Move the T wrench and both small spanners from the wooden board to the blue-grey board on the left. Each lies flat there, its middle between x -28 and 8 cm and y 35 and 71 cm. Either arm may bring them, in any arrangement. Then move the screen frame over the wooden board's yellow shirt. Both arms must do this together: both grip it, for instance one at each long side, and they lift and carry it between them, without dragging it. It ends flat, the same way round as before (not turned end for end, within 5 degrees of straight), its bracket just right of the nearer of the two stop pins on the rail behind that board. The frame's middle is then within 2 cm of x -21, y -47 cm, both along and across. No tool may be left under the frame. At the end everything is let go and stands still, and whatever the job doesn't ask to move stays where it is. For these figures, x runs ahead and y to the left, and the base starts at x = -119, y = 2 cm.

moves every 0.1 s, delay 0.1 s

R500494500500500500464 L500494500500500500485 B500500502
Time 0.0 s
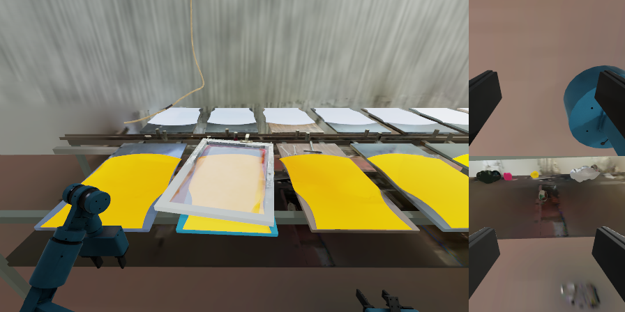C530 R603671330500541591600502499072e606648186 L394667348501600500600499500072e388640294 E500530

R500490498499500500464 L503489500500501500485
R500487498499500499476e522498503 L503487500500501500494
R500487499499500499492e527497504 L503486500
R500488499 L503486500
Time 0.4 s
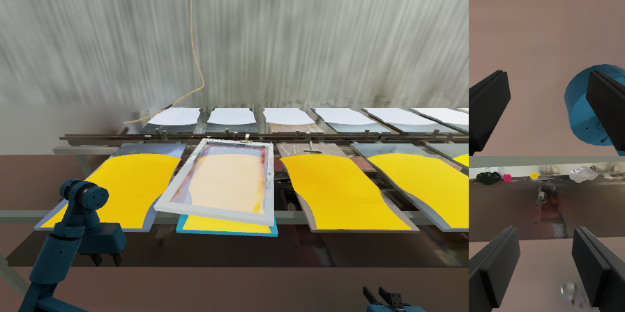C530 R603667330500542591600503498040e611647187 L393662348500600499600500501058e388638296 E500530

R500487498 L503487500
R500487498e517498505 L503487500501500500500
R500487499e524497507 L503487500
R500492499 L504491501
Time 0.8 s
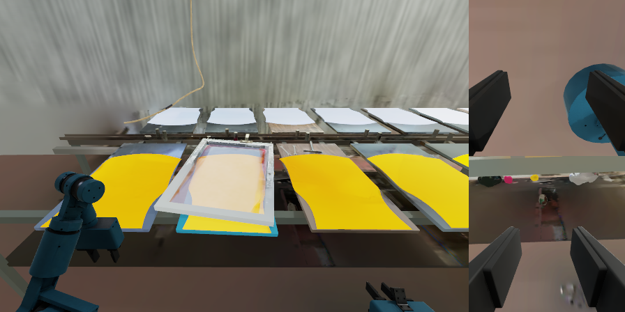C530 R603661330500542591600503498038e618647190 L393656347500600499600500501058e389636299 E500530

R500492499499499499500 L504491501
R500489498e518483504 L503488500e495487499
R500485498e516480503 L502485499e494485499
R501486498 L502485500
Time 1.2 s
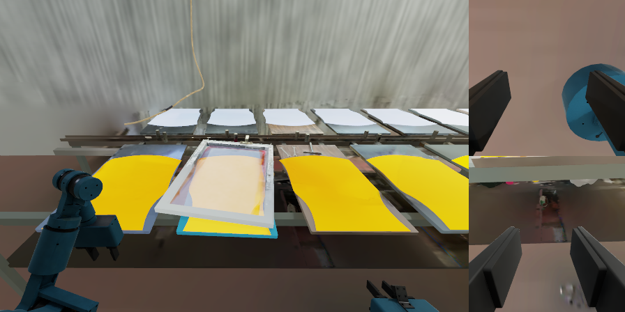C530 R603659330500543590600502500038e625646192 L393654347501600500600499502058e388635300 E500530

R501486498 L503485500
R500486499499500499500 L503486499
R500486499 L503486499
R500486498 L503485500500500500500
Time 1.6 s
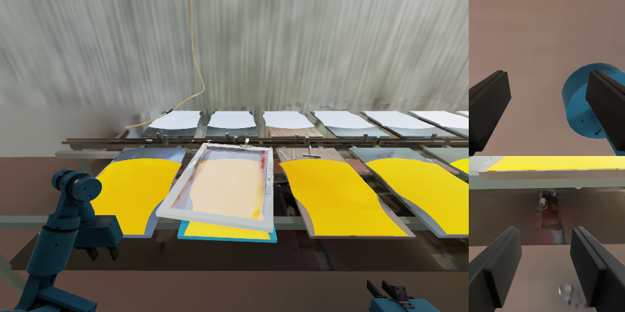C530 R603659331500543590600501500038e627646193 L393655347501600500600499502058e388635300 E500530

R500491498 L503490500
R500491498499500500500e519483506 L502490500e495489498
R501488498e512481504 L503487500e494486497
R501485499499499499500 L502485499
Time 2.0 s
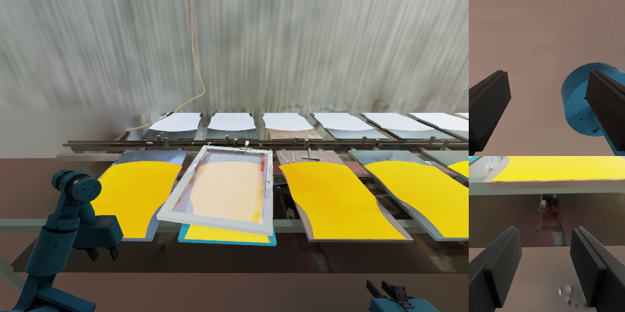C530 R603659330500543590600501500038e631645194 L393655347501600500600499503058e387635300 E500530

R500486499 L503486499
R500486498 L503485499
R500486498498500499500 L503485499
R500486498 L503486500501500500500
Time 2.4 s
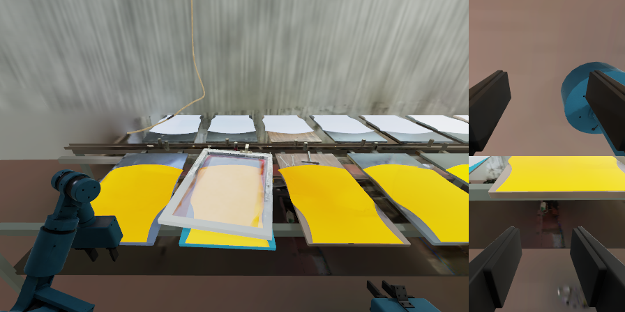C530 R603660330499544590600500500038e633644195 L393655347501600500600499503058e386635300 E500530

R500485499 L503485499
R501491499 L502490499e495490501
R501496498 L503496500e494495501
R500500498 L502500500
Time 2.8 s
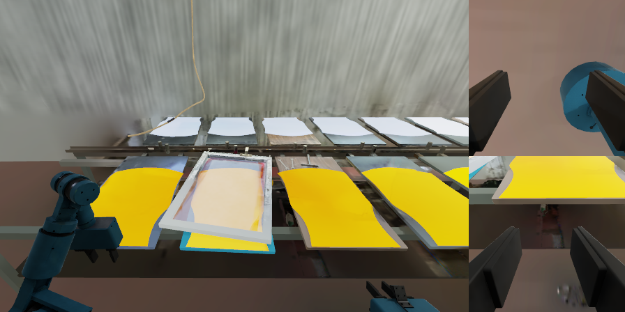C530 R603660330499545589600501500038e635643197 L393655346500600500600500504058e385636299 E500530

Re496500497 L503500501
Re490502494 L503500500
Re489502493 L503500500
Re490502495
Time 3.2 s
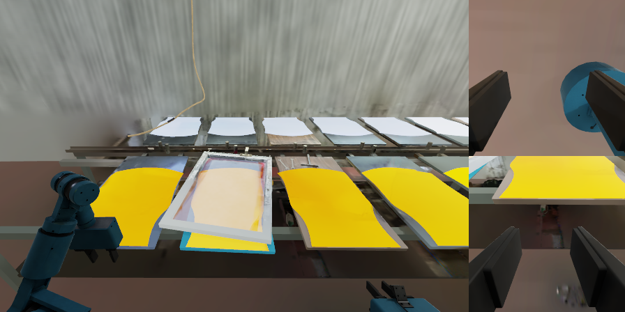C530 R603660330499545589600500501038e639642198 L393655346500600500600500504058e384635299 E496532

E400550
E400550
E445519
E488501
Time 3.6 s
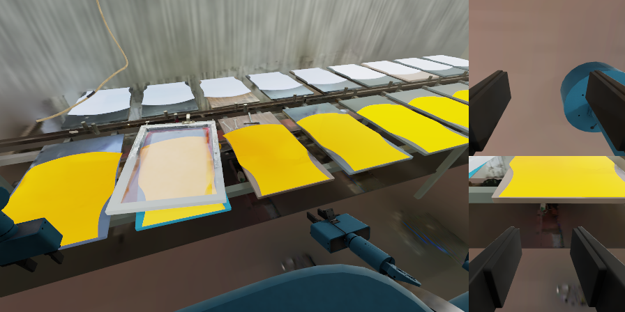C540 R567657357471545584595500533038e644639244 L363652305500600501594500535058e370633257 E482540

hold
hold
R504502502e505497504
R514507507497501499500e511494509
R528513514495503497500e517490515
